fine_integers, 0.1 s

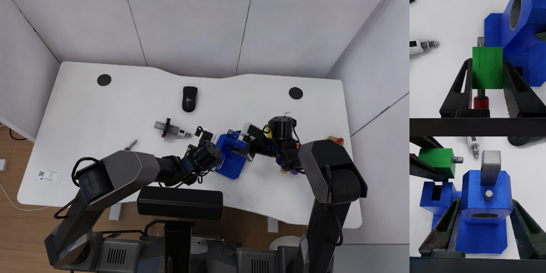R 374 -117 106, 30 79 -54, 94 -35 1, 55. L 334 -31 99, 64 -25 -73, -33 -94 3, 32. Camera 40 -35 947, 37 2 -93, 9 -100 1
37376,-11699,10641,-19399,-13470,-10677,5523,33417,-3071,9904,27517,-4572,10795,3160

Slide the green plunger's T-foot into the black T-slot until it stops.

37376,-11699,10641,-19400,-13470,-10676,4393,33355,-2962,9611,27617,-4589,10722,1956
